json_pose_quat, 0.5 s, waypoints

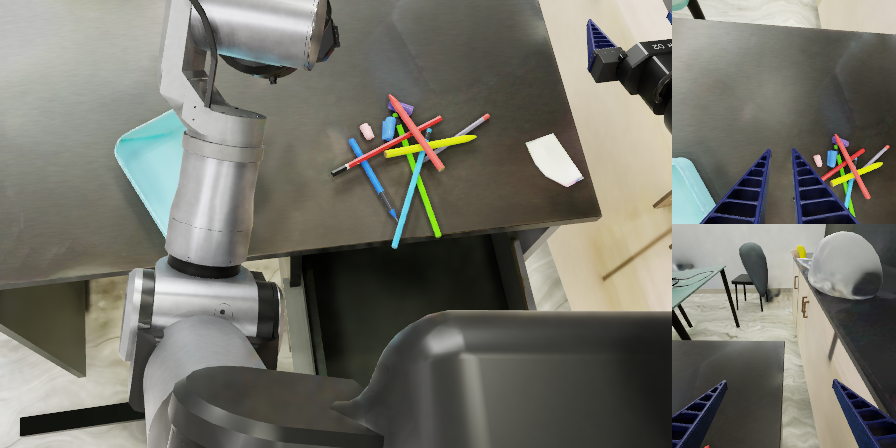R 532 -214 493, 94 15 -30, 16 -99 -2, 103. L 511 193 451, 53 -15 -83, 6 -98 21, 23. Camera 4 199 1160, 37 -7 -93, -2 -100 6
{"right": {"position": [0.532, -0.214, 0.493], "rotation": [0.053, -0.804, -0.059, -0.590], "gripper": 0.103}, "left": {"position": [0.511, 0.193, 0.451], "rotation": [0.094, 0.955, 0.057, 0.274], "gripper": 0.023}}

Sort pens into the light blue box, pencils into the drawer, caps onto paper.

{"left": {"position": [0.476, 0.041, 0.387], "rotation": [0.055, 0.964, 0.251, 0.069], "gripper": 0.022}}
